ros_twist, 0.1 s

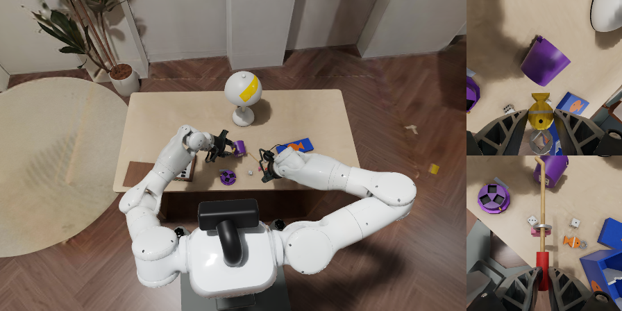R 367 -182 157, 33 15 -93, 62 -78 10, 12. L 496 -33 125, 17 -64 -75, 70 -46 55, 25. Camera -133 0 1251, 47 -3 -88, -6 -100 0

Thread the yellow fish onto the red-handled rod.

right_twist: {linear: {x: 0.000, y: 0.000, z: 0.000}, angular: {x: 0.00, y: 0.00, z: 0.00}}
right_gripper: {position: 0.000}
left_twist: {linear: {x: -0.001, y: -0.081, z: 0.032}, angular: {x: -0.27, y: 0.64, z: 0.20}}
left_gripper: {position: 0.014}
